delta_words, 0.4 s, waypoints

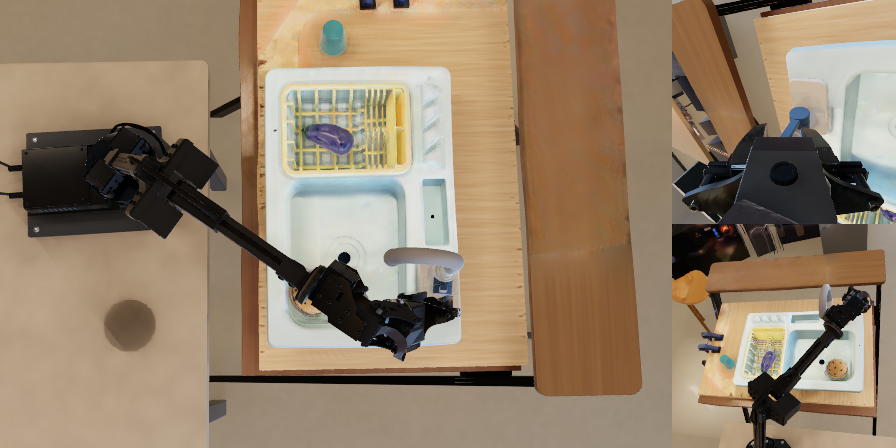R 123 1075 71, 53 83 19, -85 50 15, 32. Camera 1229, 0 99 16, 100 0 0

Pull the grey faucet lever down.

R right 11 down 23 away 9 tipaway 1 ccw 3 close 1
